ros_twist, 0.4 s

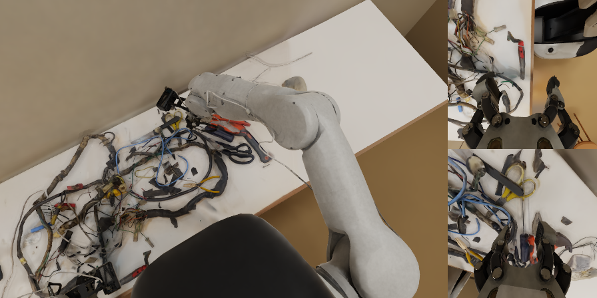R 570 -167 52, 22 15 -96, 55 -83 0, 54. L 236 287 105, -2 -42 -91, -100 4 0, 99. Camera 170 -41 1006, 26 -16 -95, -53 -85 0

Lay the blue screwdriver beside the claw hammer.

right_twist: {linear: {x: -0.001, y: 0.000, z: -0.019}, angular: {x: 0.02, y: 0.01, z: 0.00}}
right_gripper: {position: 0.014}
left_twist: {linear: {x: 0.000, y: 0.000, z: 0.000}, angular: {x: 0.00, y: 0.00, z: 0.00}}
left_gripper: {position: 0.100}
